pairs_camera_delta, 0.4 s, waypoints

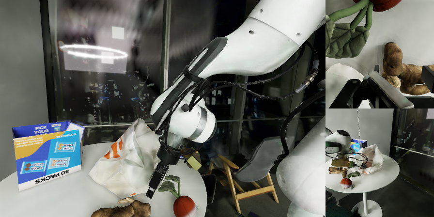R -35 275 532, -41 91 3, -20 -6 -98, 66. Camera 452, 5 -99 -15

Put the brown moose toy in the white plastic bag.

position x=-19 y=-2 z=+5 rotation rx=+0.9 ry=-0.4 rz=+1.9
